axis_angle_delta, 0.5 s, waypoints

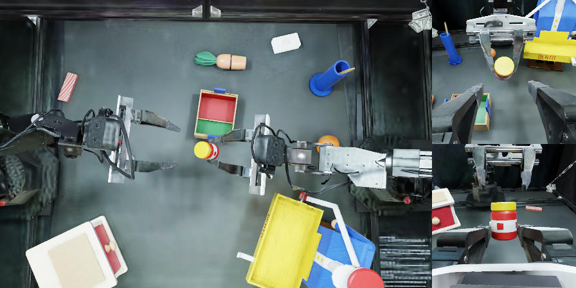R 48 -16 202, 10 96 -26, 99 -10 1, 32. L 55 62 237, -10 -96 -26, -99 10 1, 56. Camera -7 3 835, 11 -4 -99, -1 -100 4

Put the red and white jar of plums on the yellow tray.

right position: 0.0 0.2 0.1; rotation: 0.75 0.41 0.51 0.4; gripper: 2.0
left position: -0.4 -5.2 -1.5; rotation: 0.77 -0.32 0.55 2.0; gripper: 5.7
